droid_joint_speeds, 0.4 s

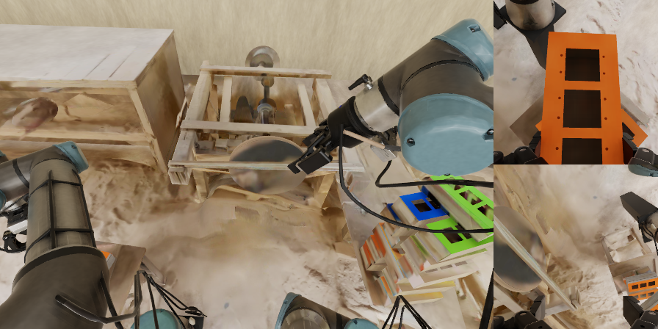R joints 69 -121 86 -58 -57 -84, 300 -66 531, 23 49 -84, -90 44 1, 87. L joints 129 -96 107 -85 -88 0, 195 588 229, -23 -14 -96, -63 78 3, 82. Camera -71 37 896, 68 2 -73, 4 -100 1

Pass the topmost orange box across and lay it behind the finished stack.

[0.01, 0.01, -0.01, 0.01, 0.00, -0.02, 0.00, 0.00, 0.00, -0.01, 0.01, 0.00, -0.04, 0.20]
